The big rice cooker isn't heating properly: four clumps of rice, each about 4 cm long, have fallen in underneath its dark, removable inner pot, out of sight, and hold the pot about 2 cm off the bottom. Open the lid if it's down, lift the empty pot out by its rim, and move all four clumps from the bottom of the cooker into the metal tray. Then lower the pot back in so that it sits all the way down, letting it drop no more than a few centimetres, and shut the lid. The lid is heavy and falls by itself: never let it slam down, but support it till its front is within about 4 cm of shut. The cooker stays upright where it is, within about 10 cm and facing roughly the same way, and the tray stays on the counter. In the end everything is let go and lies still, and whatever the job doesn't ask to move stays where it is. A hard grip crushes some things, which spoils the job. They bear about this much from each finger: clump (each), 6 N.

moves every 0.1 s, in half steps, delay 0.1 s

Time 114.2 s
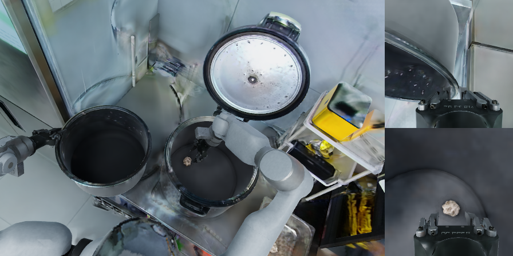C558 R548771369474597497489500599055e590645304 L411744379533561572406512532018e363641256

R489554498e510544516 L498504499
R489552497e513548513 L498504499
R485542497 L498504499
R490524502 L498504499
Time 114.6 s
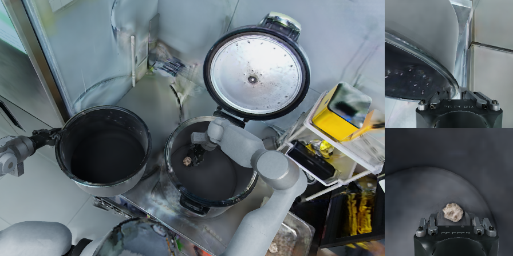C558 R546781369475597497489500599055e591651306 L411744379533561572406512532018e363641256

R496514501 L498504499
R499504504500500498495e508514500 L498504499
R500502502500500498495e510512500 L498504499
R497498503500502502495 L498504499
